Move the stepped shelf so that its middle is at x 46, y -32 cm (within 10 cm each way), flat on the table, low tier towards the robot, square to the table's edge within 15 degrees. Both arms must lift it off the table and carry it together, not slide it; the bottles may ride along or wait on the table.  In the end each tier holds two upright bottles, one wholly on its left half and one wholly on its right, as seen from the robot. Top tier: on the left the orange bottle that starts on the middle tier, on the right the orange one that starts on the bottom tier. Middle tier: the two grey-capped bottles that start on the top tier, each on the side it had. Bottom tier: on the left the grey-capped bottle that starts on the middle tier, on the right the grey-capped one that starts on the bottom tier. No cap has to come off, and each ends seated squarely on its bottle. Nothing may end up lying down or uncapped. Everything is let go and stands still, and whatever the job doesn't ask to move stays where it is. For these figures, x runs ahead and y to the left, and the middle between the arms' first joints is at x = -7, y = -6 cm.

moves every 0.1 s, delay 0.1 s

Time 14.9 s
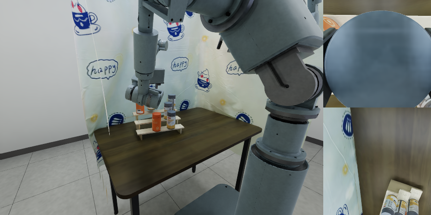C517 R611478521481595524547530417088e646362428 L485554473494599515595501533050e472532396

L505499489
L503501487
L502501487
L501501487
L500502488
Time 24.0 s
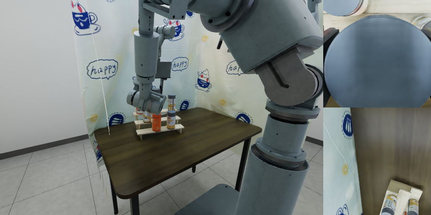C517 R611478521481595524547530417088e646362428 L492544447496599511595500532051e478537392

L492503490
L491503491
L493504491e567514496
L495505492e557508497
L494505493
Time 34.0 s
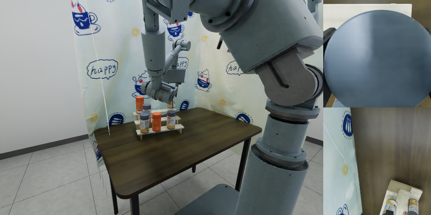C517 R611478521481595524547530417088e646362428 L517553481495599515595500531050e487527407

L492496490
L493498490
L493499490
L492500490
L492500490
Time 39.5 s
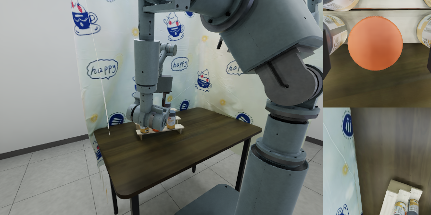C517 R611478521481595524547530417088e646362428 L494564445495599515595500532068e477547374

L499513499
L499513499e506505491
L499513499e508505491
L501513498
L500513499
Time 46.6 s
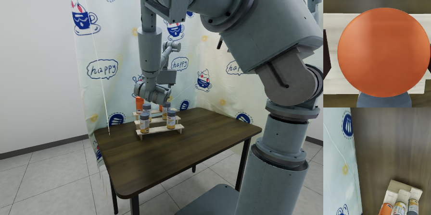C517 R611478521481595524547530417088e646362428 L503554480495599514595501532068e480528404

L500478501
L492479497
L484481493
L481483493e484494501
L480483492e483493501
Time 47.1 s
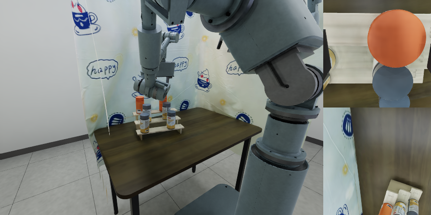C517 R611478521481595524547530417088e646362428 L499543478495599514595500532068e479525408

L488490496
L497497500
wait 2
L497501500500498500500e499501499
L490502499501490497500e499504496
L480503497501479493500e498508492
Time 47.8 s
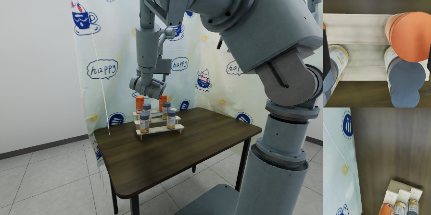C517 R611478521481595524547530417088e646362428 L493540476496599515592498539068e474524406

L470505494501470491500e497510489
L462507491500464489500e497512485
L457510487500459488500e497513483
L455512483499456488500e498514481
L454514478498456488500e499514481
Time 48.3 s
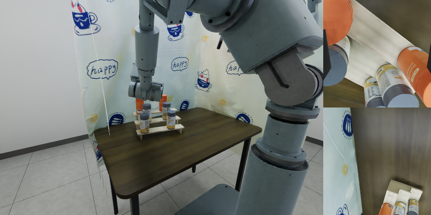C517 R611478521481595524547530417088e646362428 L475543472505599516549484586068e473529400

L456515476498458489500e499513481
L460515475498462490500e500512482
L466513477498468492500e500510485
L476510481498475494500e501507489
L487506488499486496500e501504494
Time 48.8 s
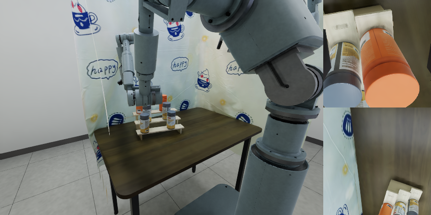C517 R611478521481595524547530417088e646362428 L453550460511598518477485596068e473535392

L495502496500496499500e500502497
hold
hold
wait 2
R497503501e498500504
R490511505499499499500e492500514
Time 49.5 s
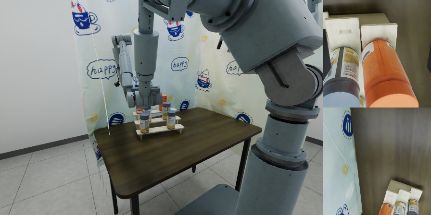C517 R611478521481595524547530417088e645362430 L451551458511598518468486594068e473536390

R480522509498499497500e484501529
R469533510497498496500e477504542
R458545508495497497500e471508552
R450557505494497498500e466515561
R443567498493497500500e463524567
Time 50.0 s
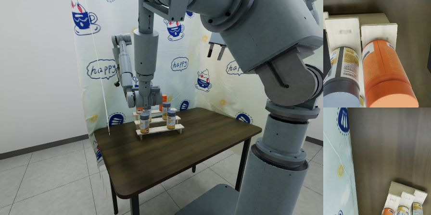C517 R595495526485597519551524417088e634366449 L451551458511598518468486594068e473536390

R436575488492498502500e461533569
R433580477490500503500e461543569
R432581466488501505500e463551567
R433580458487502507500e466559562
R437574452486504507500e470563554
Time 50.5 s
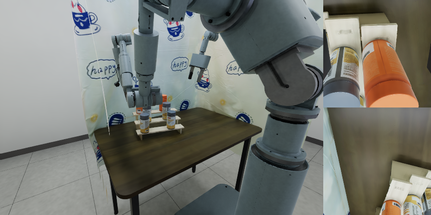C517 R558535517477597502549514414088e615386484 L451551458511598518468486594068e473536390

R443566449486507507500e474564545
R450557450487508508500e480562537
R459547454488508507500e485557529
R468536462490508505500e489548521
R476525472492506503500e493536513
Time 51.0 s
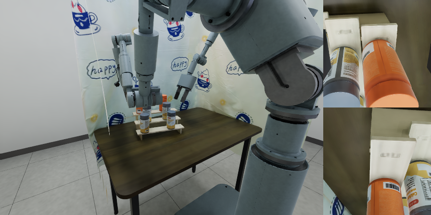C517 R530565493463592485536499407088e604416505 L451551458511598518468486594068e473536390

R487514484495503502500e496521507
R496505495e499507502
hold
hold
hold
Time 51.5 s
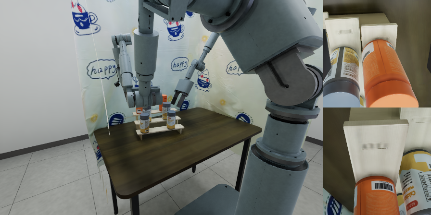C517 R525571487460590481532495405088e602426508 L451551458511598518468486594068e473536390

hold
R500502499500500499488 L501506501500500499507
R499504499500500500488 L503512502500500498507
R499505500 L503513502
R499506500 L502512502501500498500e494505490
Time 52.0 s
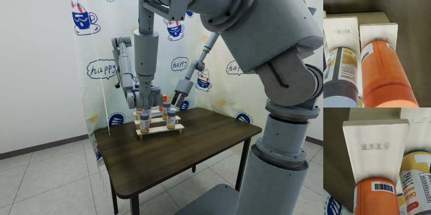C517 R525572487460590482532495405077e601426508 L451555459513597519468486594075e473537388

R499506499e493502495 L503512502e492505488
R499505499e493501494 L502513501500500498500
R500503499 L502508501
R500503500 L501508501
R499504499 L503512503500500499500
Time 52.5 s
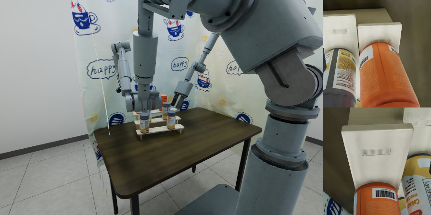C517 R524574487460590481532495405077e600428507 L453560460516597520468486594075e472539385

R498505498 L504513503501501498500e496504491
R499506499 L503513502e494504490
R499505500 L502513501500500498500
R498505499 L503512502
R498505499 L503512502500500498500
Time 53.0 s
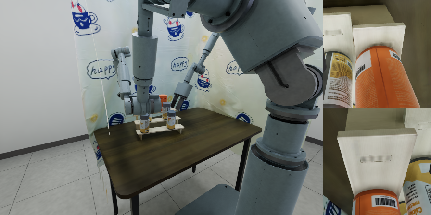C517 R523576487460590481532495405077e599430508 L454566461519596521468486594075e472541381

R499505499 L504513502
R499502499 L502508501
R499503499 L502508501501500499500e494502493
R498505500 L503511503501500498500e494502492
R498505499 L502513502
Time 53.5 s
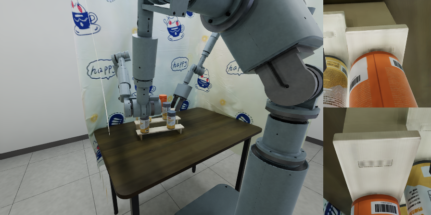C517 R523578486460590481532495405077e598432507 L456572463521595522468485593075e472542379

R498505499 L503513503500500498500
R500503499 L502508501
R500503499 L502507501
R498504499 L503510502
R498504499 L503512502
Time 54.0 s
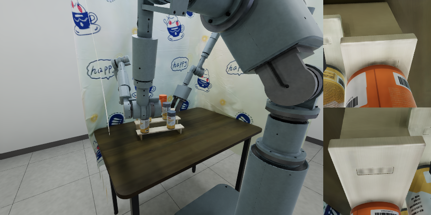C517 R522581486460590481532495405077e597435507 L457578464523595522467486593075e472543377

R498504499 L503511502
R499504499 L502508501
R499504499 L502505501e496501495
R499504500 L502504501e495500496
R499502500500500500461 L500503500500500501462
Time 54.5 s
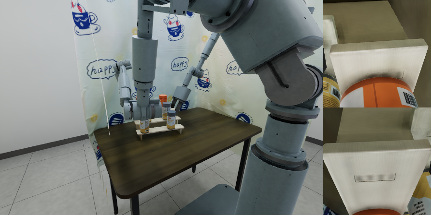C517 R521582485460590481532495405077e596436507 L458582465523595522467486593075e472544375

R500500500500500499461 L500501500500500500462
R500500500500500499479 L500500500500500500479
R500500500500500500482 L499500500500500500480
R500500500500500500482 L500500500500501500480
R500500500500500500482
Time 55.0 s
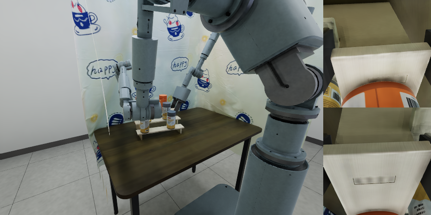C517 R521583485460590481532495406057e595436506 L458582465523595522467486593058e472544375

R500498500 L500499500
R500497500 L500497500
R500495500 L500495500
R500493500 L500493500
R502490503 L502490502
R504488504501500499490 L504488503
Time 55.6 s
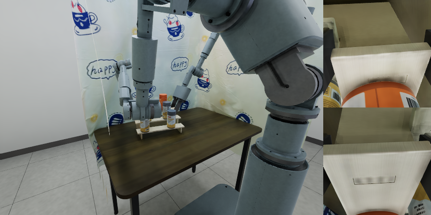C517 R521581485460590481532494405057e595434506 L459580465524595522467486594058e472544376

R506488507501499498490 L507487505500499500490
R508488509 L509488507
R505493507 L505493504
R501498502 L502498501e496500499
hold
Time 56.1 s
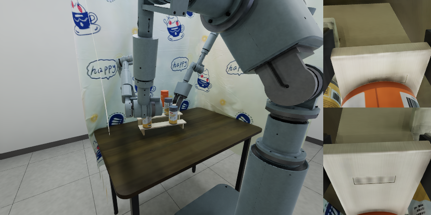C517 R524576488462591481533494406057e596428505 L461576467523595522466487593058e473542379

hold
hold
hold
R505501504501499499490 L504499503500499499490
R509500509501499498490 L509499507
R510500510501499497490 L511500508
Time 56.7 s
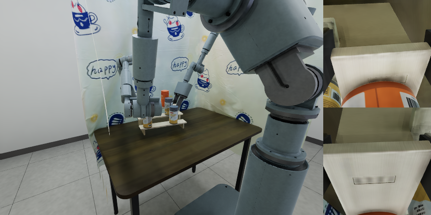C517 R525576488463591481534494406057e596428504 L463576468524595522466487593058e472542379

R508501509 L509500506501499500490
R508500509501499498490 L509500506
R510500509 L511500507e497499500
R510500510501499498490 L511500507500499499490e495499500
R509500508 L508500505
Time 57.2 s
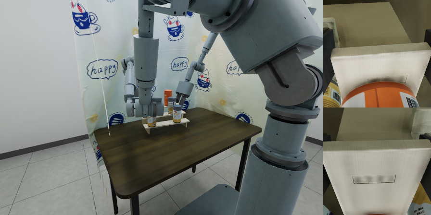C517 R531576494468593482537495407057e596425503 L469576471524594523464487592058e474542380

R509500509501500498490 L509499506
R510500510500500497490 L510499507500499500490
R510501511500500497490 L511500507
R508501509 L509500506500499500490e495499500
R508500509501500498490 L509500506e493499499
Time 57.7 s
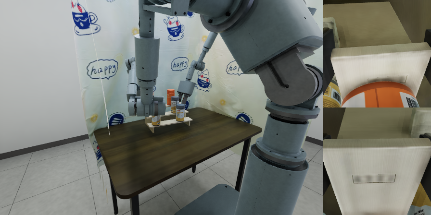C517 R535576498471594482539495408057e596424503 L474576474524594523462487592058e476542382

R510500509 L509500506500499500490
R510500510501500498490 L511499508
R509500508 L509500506
R509500509501501498490 L509500506501499499490e496499500
R510500509501500497490 L511499507e495498500
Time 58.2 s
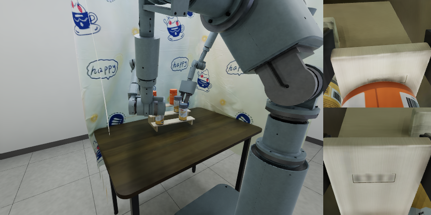C517 R541576503475595484541496409057e597423503 L480576478524594524461487591058e476541383

R510500510500500497490 L510500506
R508500509 L509500506
R509501509501501498490 L509500506500499500490
R510500509501501497490 L510499507
R510500510501501497490 L511499507e494497502
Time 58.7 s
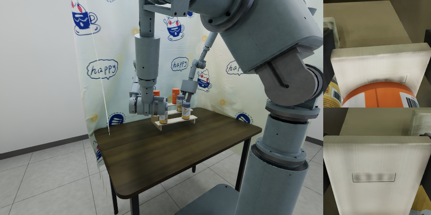C517 R545576507479596485544495410057e597422502 L484576481524594524459487590058e476541385

R509500509 L509500506501500499490e490497501
R509500508500502498490 L508500506501499500490
R510501509500501497490 L510500507
R510501510501502497490 L511500507500499500490
R509500509500502498490 L509499506e495497504
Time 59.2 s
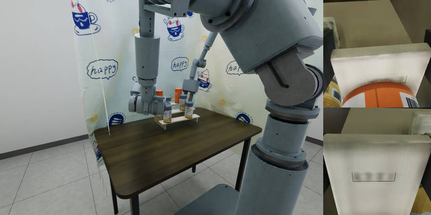C517 R550576513483598487546496412057e597421502 L490576485524594526456487589058e476540386

R509500508500502498490 L509499506e493496504
R510500510501502498490 L509500507500500500490
R510500510501502497490 L511500507
R509500509500502498490 L509500506500499499490
R508500509501502498490 L509499506e496497503
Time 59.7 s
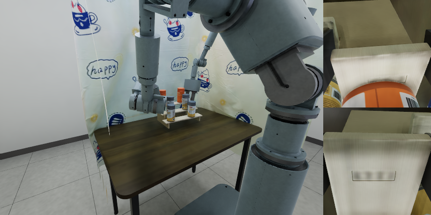C517 R555575517487598487548495412057e597421502 L495576488525593526455487588058e476539389

R510500510501502497490 L510499507e494496503
R511500510501502497490 L510500507501499500490
R509501508 L509500506
R509500508500502498490 L509500506
R510500510501502498490 L510499507500500500490e496495506
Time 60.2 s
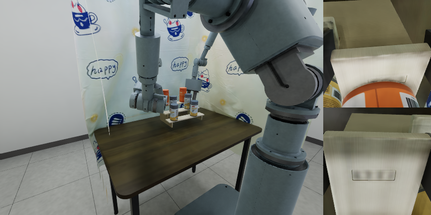C517 R559575521490599489550495413057e597421502 L500576492525593527453487588058e477538391

R510500511501502498490 L511499507e495495505
R509501508500502498490 L508500506500499500490
R509501509501502498490e496501497 L509500506
R511500509501502497490e495500496 L511499507
R511500510501503497490 L511499508501499500490e498496505
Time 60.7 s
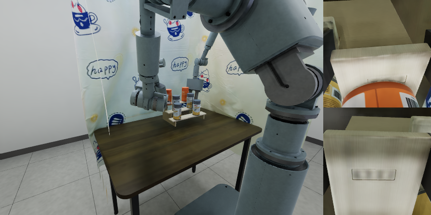C517 R565575527494599490552495415057e597421502 L506576496525593527452488587058e477536394

R508500509501503498490 L509500506e495496503
R509500508501503498490 L508500506
R510500509501503498490 L510499507500500500490
R511500510501503497490 L511499507
R509501509501503498490 L509500506501499499490
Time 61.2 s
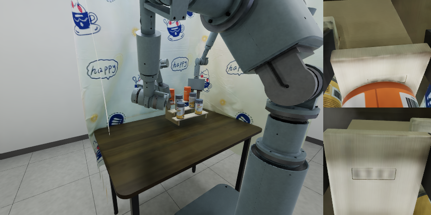C517 R569575531498600492553495416057e597421502 L511576499525593528450488586058e478534396

R509501509501503498490 L509500506e497496504
R511500510501503498490 L511500507e496494507
R511500510501503498490 L510499508500500500490
R509500508501503498490e495502496 L508499506
R508501508501503498490e494502496 L508500505500499500490
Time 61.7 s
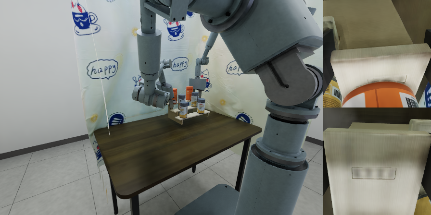C517 R574575536501600494555494417057e597422503 L517576503526592529449488585058e479532399

R509502508501502498490 L509500506
R508501507501503498490 L508500505e498496504
R507502506501503498490 L506502504e496497503
R506504505501503499490 L505503504501500500490
R505504504501503499490 L505503503
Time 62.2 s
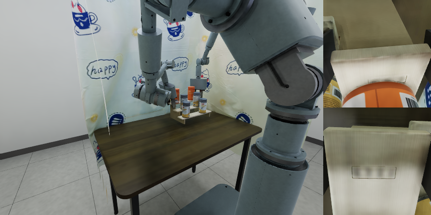C517 R578576539504600495556494417057e595423502 L521577505525592529447488584058e480531401

R505503505501504499490 L504503503
R504502503501504499490 L503502502
R503503502500504499490 L502502501500499500490
R503504502500504499490 L502503502
R503504502501504499490 L502504501
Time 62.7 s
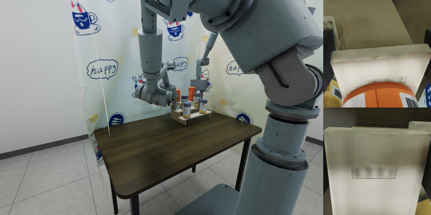C517 R579578541505600496556494418057e595425503 L522579506525592530447488584058e481531401

R502504502501504500490 L502504501
R502503502500504500490 L501503501e496498501
R502503501500504499490 L501502501e495498501
R502503501501503499490 L501502501
R501503501500503500490 L501502500
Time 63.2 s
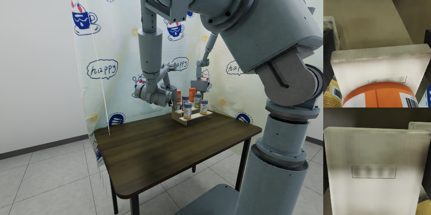C517 R580580541506600497557494418057e595426504 L523581507525592530447488584058e481531402

R501502501500504500490 L500502500
R501502501501504500490 L500502500
R501503500500503500490 L500502500
R501503500500503500490 L500502500
R501502500500504500490e496503498 L499503500
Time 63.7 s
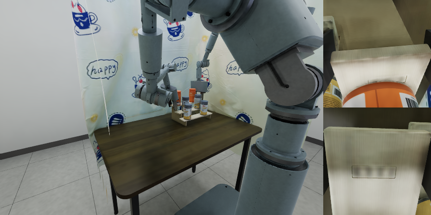C517 R580581541506600497557494418057e595427504 L524581507525592530447487584058e481531402

R501502500500504499490 L499502500
R501503501501503499490 L500502500
R500503500500503500490 L500503500
R501502500500503500490 L500502500
R501502500500503500490 L500502500
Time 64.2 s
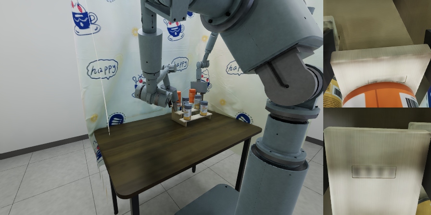C517 R580582542506600497557494418057e594429503 L524583507525592530447487584058e481531401

R501501500500504500490
R501501500500504500490
R500501500500503500490
R501500500501503499490
R501500500500504499490
R500500500500503500490
R500500500501503500490
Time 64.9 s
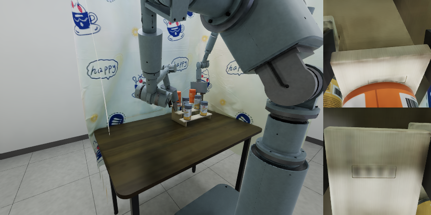C517 R580583542506600497557494418057e594429503 L524583507526592530447487584058e481531401

R501500499500504500490
R501500500500503500490
hold
R500500500500503500490
R500500500500503500490
R501500500500503500520 L500500500500500500518
R501501500500503500520 L500500500500500500518
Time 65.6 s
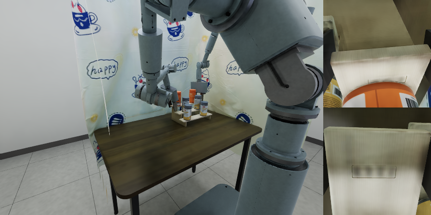C517 R581583542506600497554494416062e594429503 L524583507525592530447487584063e481531401

R500500500500500500509 L500500500500500500508
hold
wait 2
R500494500 L498494498
R500488500 L497489496
R498481501 L496482495
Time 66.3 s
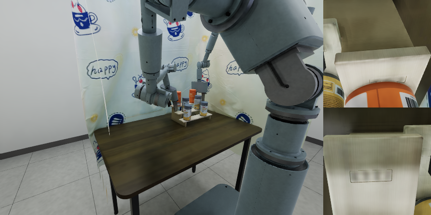C517 R582581542506600497552494415076e594427503 L523581506525592530447487584075e481531401

R497475502 L494477493
R498472502 L493475493
R498471502 L493474492
R498476502 L494478494
R498481501 L495483496
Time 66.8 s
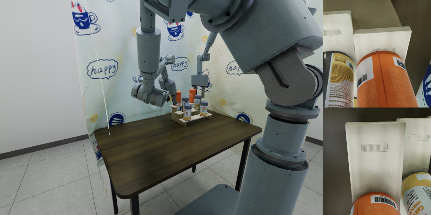C517 R581568542506600497552494415076e595418499 L520569502525592530447487584075e478530401

R499490501 L498491498e504501500
R499497501 L499497500e506502500
hold
hold
hold
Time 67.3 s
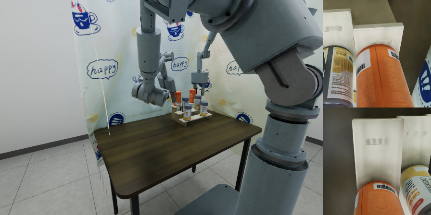C517 R580564543506600497552495415076e596415498 L518565502525592531447487584075e478530401

hold
hold
hold
hold
hold
